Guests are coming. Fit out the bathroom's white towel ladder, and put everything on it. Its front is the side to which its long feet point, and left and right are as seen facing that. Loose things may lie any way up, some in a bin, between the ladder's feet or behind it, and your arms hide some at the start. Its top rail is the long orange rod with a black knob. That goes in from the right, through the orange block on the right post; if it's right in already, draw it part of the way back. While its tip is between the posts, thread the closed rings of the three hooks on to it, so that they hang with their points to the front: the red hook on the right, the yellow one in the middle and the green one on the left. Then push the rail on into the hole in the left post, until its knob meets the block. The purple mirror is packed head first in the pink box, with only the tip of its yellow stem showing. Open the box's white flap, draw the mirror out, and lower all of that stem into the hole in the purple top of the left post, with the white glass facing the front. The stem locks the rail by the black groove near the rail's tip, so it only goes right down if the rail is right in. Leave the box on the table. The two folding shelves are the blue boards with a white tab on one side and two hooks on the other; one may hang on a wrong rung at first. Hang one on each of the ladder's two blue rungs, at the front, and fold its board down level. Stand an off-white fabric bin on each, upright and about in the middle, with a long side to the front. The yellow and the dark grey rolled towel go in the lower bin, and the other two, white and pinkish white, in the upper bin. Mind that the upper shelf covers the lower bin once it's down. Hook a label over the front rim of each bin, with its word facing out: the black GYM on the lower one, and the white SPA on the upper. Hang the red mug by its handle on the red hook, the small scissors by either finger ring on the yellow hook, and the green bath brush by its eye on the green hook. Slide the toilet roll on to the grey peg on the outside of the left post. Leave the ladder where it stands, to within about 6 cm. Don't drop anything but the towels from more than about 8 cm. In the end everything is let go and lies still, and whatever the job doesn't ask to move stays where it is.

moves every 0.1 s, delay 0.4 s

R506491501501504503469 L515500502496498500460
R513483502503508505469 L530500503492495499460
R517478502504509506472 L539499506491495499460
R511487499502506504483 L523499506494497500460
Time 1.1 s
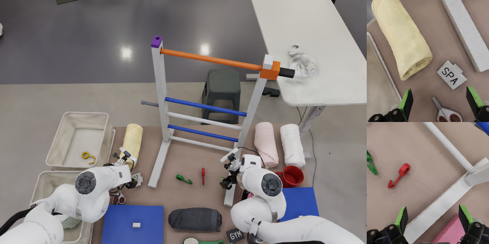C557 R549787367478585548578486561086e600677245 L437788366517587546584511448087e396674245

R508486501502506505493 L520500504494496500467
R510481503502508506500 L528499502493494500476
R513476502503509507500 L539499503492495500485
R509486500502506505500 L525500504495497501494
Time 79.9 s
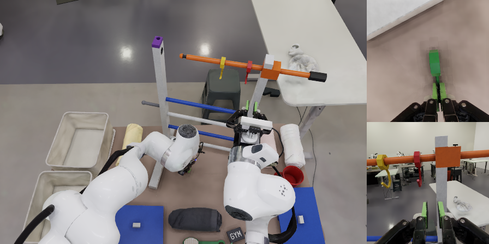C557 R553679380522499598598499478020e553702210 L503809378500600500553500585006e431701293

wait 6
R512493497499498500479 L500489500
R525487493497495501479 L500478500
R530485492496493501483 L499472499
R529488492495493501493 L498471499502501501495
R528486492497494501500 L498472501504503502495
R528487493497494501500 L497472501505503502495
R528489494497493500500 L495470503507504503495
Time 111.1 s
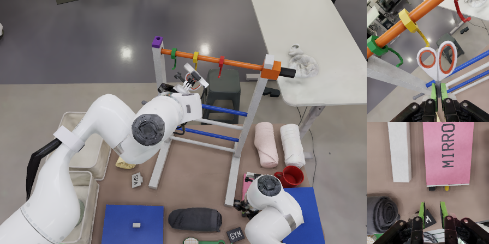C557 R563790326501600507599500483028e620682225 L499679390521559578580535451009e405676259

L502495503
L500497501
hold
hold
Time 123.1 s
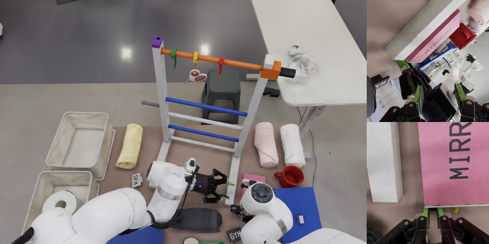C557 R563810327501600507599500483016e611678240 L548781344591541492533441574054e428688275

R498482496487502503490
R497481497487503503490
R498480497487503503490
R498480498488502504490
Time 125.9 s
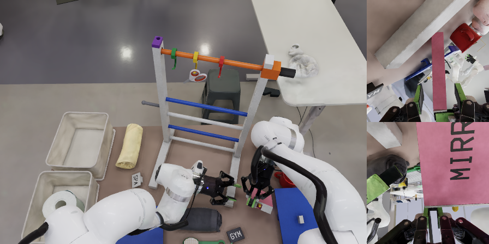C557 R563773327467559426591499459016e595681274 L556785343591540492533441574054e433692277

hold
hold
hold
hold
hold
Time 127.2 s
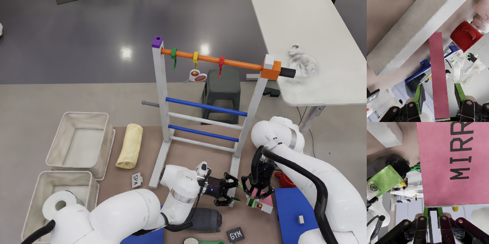C557 R563773327467559426591500459016e595681273 L560787342591540491533439572054e436694278

L511504500
L509503500
L506504501
L506503501
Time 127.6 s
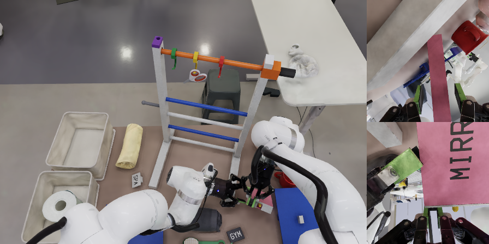C557 R563773327467559426591499459016e595681273 L567790342591540491534438571054e440698280

L506502500
L508503499
L508504500
L506503501
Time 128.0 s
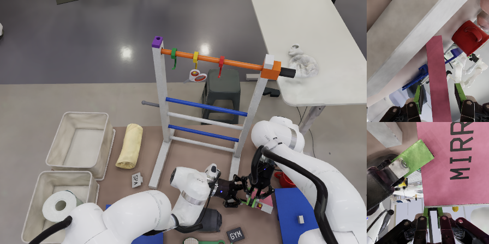C557 R563773327467559426591499459016e595681273 L570791342591540491534438571054e442700281

L503502501
hold
L501500500500500501460
L501500500500500501460
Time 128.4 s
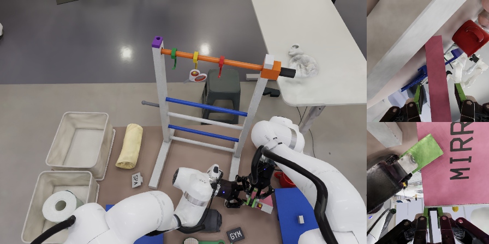C557 R563773327467559426591499459016e595681273 L572792342591540491534438571054e444702281

L501500500500500501460
L500500500500500500460
L500501500500500500467
L500500500500500500471
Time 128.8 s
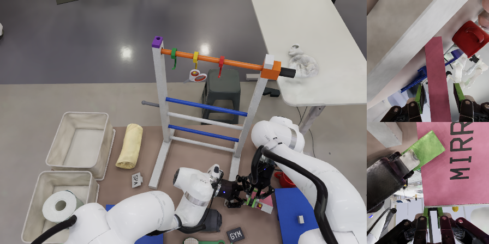C557 R563773327467559426591499459016e595681273 L573792342591540491534438571051e444702281

L500500500500500500471
L500500500500500500471
hold
hold
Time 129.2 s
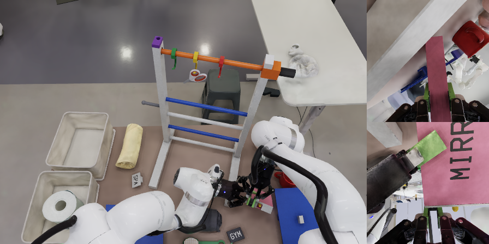C557 R563773327467559426591499459016e595681273 L573792342591540491534438571029e444702281

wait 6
R500500500500500500514
R500500500500500500512
R500500500500500500512
R500500500500500500505
hold
hold
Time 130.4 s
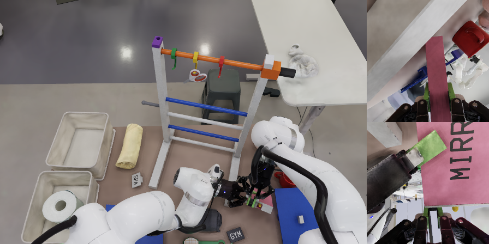C557 R563773327467559426591499459019e595681273 L573793342591540491534438571029e444702281

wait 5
R505491511
R510481522501500500500
R513475529
R508484518
R500486504508498497500
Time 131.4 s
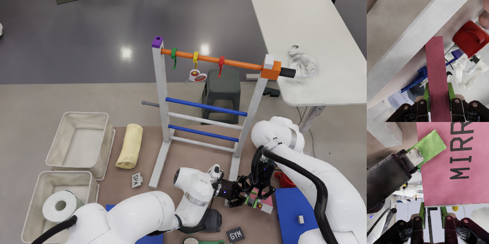C557 R563772328467559426591500459028e595681274 L573793342591540491534438571029e444702281

R496481496516498494500
R494473491520498492500
R495477490518499493500
R493489494515498493500 L492487499497499501490
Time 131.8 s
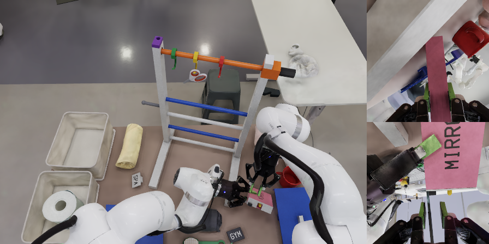C557 R567765336468561428591500459028e595682276 L573792342591540491534438571029e444702281

R492489495514498494500 L485474498494498501490
R494489496512499495500 L482470497494499501490
R495489495512499495500 L478478494492498502490
R493489495512499494500 L474486493489497503490
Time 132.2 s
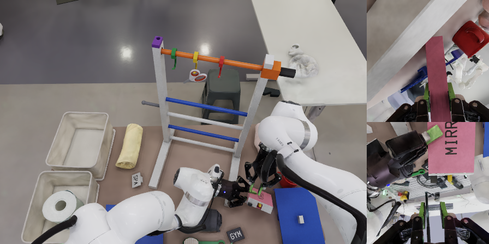C557 R564755334476580446592502462028e604678259 L573792342591540491534439571029e443701281

R492489495512499495500 L472483493489497503490
R493489495512498495500 L470482493490497503490
R493490495513498495500 L469486492489496503490
R491489495512499495500 L470488491490496503490
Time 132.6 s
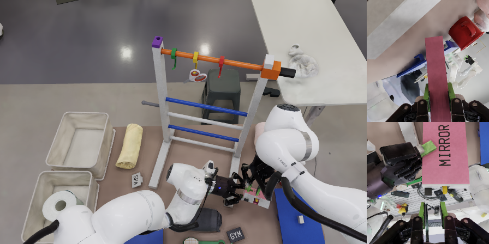C557 R561749332483590461593502464028e611677248 L565781341591541491532448579029e436694277

R492490494512499495500 L470487492490497503490
R493490495513499495500 L469488492489496503490
R491491494513499495500 L469489491490496503490
R491491494512499496500 L469489489490496504490
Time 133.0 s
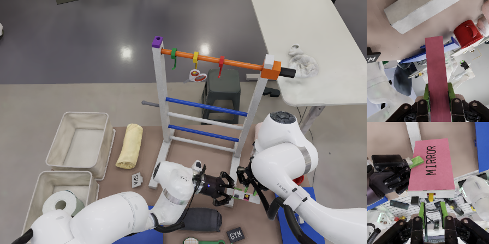C557 R557744330491597477594501467028e615679239 L553774338590543490528463588029e427686272

R491492495512499495500 L469489488490496504490
R490492495512499495500 L469491490491496504490
R489493494513499496500 L468495487490495504490
R488494495514498496500 L469497485489495505490
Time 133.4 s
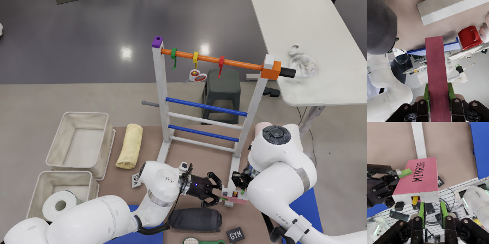C557 R554739328497600495595501469028e619681231 L540769335589545489523478595029e417680265

R488496494513498496500 L471499485491496504490
R484496493514499495500 L484498492496498502490
R481496494517498495500 L496500498
R477497491520498494500 L502501501
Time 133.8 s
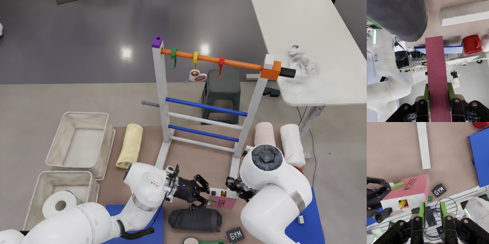C557 R549735326504599513596500471028e621683225 L528766330587548489516494598029e408677258

R478498491519498495500e498509478 L501501501
R478498493519497495500
R478499494519497495500
R478500492519497496500
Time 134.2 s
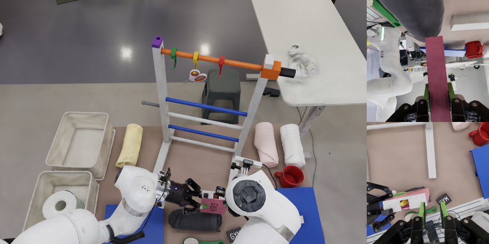C557 R541733322510593535597500474028e622685218 L522765327586549489513500599029e403675254

R478501493519497497500
R488500497512498498500
R489501498510498498500
R487498498511498498500
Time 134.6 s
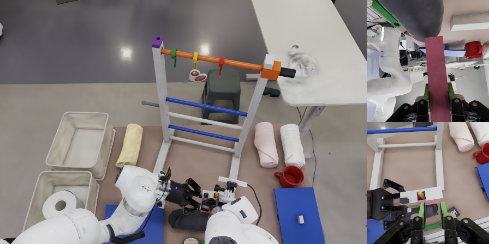C557 R531732319514579560598499479028e621688211 L522765327586549489513499599029e403675254

R485502494512498498500
R493502497507499499500
R495499500506499499500
R493499499506498499500
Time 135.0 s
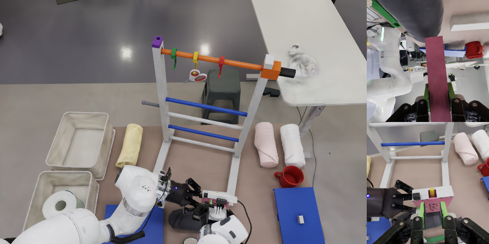C557 R525732316514566574598500482028e620690207 L522765327586550488514499599029e403675254

R491501497507498499500
R494500499506499499500
R494500499506499499500
R493501498506499499500
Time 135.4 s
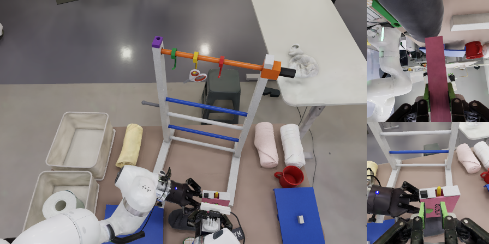C557 R521733315513557581599500484028e618691205 L522765327586550488514499599029e403675254

R495500499505499499500
R498499500
R499499501
hold
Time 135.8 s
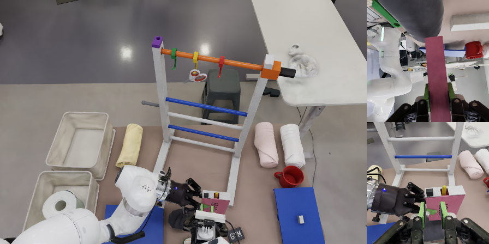C557 R518733314513550586599500486028e616692203 L522765327586550488514499599029e403675254

hold
R501505514497498501500
R503510528494497501500
R503510525495498500500
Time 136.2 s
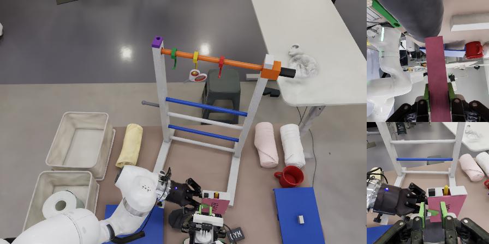C557 R517733313513547587599499486028e615692202 L522765327586550488514499599029e403675254

R500507518497498500500
R501507515498498500500
R503510519
R501510517
R499504506
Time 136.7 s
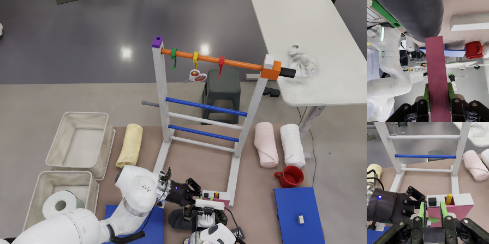C557 R518736322510553584599499489028e614689206 L522765327586550488514499599029e403675254

hold
R499500499500500500472
R499500499500500500472
R499500500500500500475
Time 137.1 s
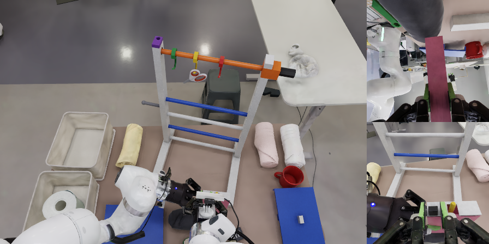C557 R519739328509554583599499490028e612687208 L522765327586550488514499599029e403675254

R499500500500500500483
R499500500500500500484
R499500500500500500484
hold
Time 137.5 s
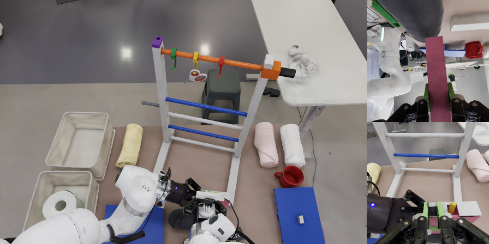C557 R519740328509554584599499490016e611687208 L522765327586550488514500599029e403675254

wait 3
R500499501492500501490
R500498502484500502490
R500497503480500503490
R500497503481500503490
R500498502482500502490
R500498503481500502490
R500498503481500502490
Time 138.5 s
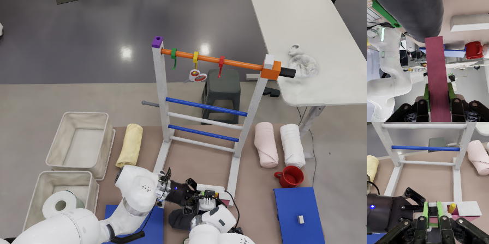C557 R519739329508566575599499490016e612685213 L522765327586550488514499599029e403675254

R500498504481500503490
R500498504482500503490
R500498504482500503490
R500498504482499502490
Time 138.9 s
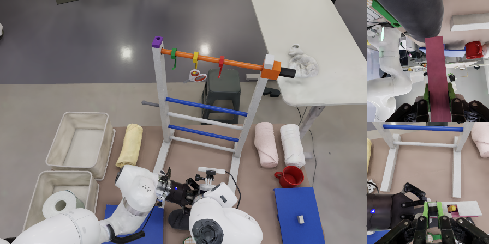C557 R519739330507583555599499489016e611681223 L522765327586550488514500599029e403675254

R500498504481499502490
R500499504481500502490
R500499504481500503490
R501499504482500503490
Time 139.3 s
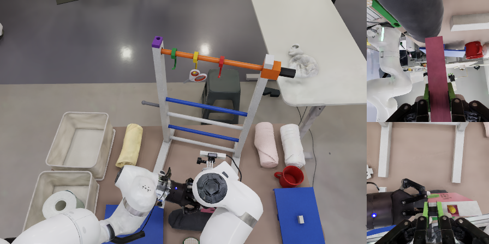C557 R519738332504595531599500489016e607678233 L522765327586550488513500599029e403675254

R501499504482499503490
R501499505482499503490
R501499505482499503490
R501500505482500503490
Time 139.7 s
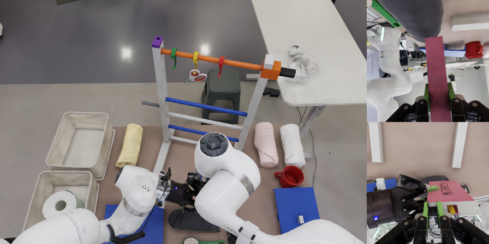C557 R519738333501600504599499488016e601677244 L522765327586550488514499599029e403675254

R501500504482500503490
R501500504482500503490
R501500505482500502490
R501500505482500502490
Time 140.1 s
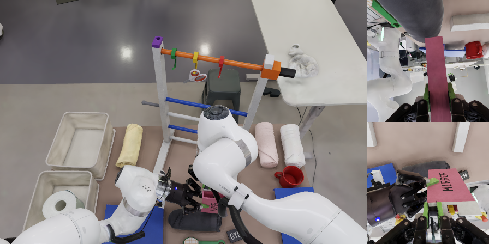C557 R519739334498597477599500489016e594677257 L522765327586550489514499599029e403675254

R501500505482500503490
R501499503490500502490
R501498502
R501498501
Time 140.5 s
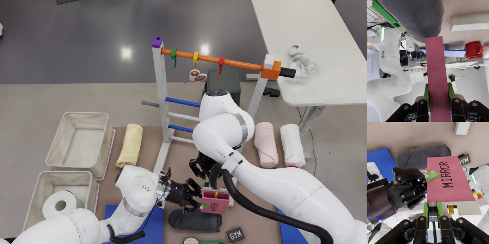C557 R520740336495588452599499488016e587681269 L522765327586550488514499599029e403675254

hold
L500502499
hold
hold
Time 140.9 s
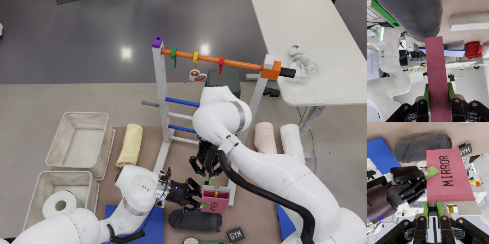C557 R520740337494581441599499488016e583684278 L522765327586549489513499599029e403675254

hold
hold
hold
hold
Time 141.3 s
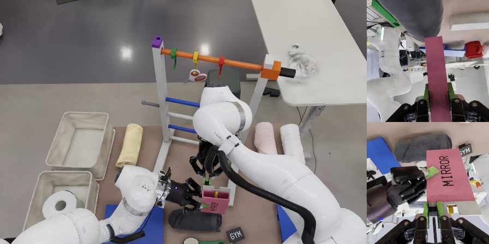C557 R520740336494581442599499488016e583684277 L522765327586549489513500599029e403675254

R500499500500499500514
R500498500500499500511
R502483504503499499512
R504469507506500499500 L499500502
R507476498512500498500 L499499504
R509494487515499497500
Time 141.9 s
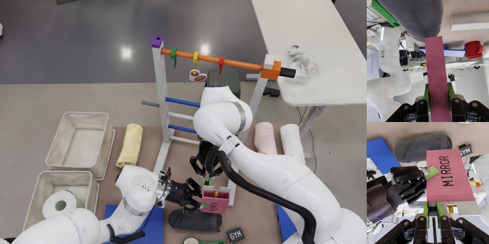C557 R520740337494581442599500489020e583684277 L522765327586550488514500599029e403675254

R507506480517499496500
R507504482518500497500
R508502485518500498500
R509502484517500497500
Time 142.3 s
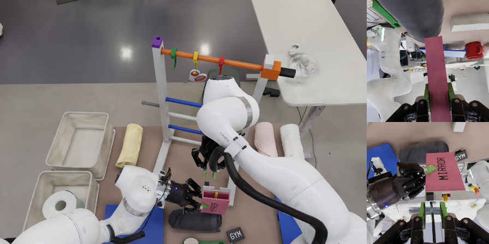C557 R522731339495588453599500489028e586682272 L522765327586550488514499599029e403675254

R507503484517500497500
R507503485517500497500
R506511489512501498500
R504518493506501499500
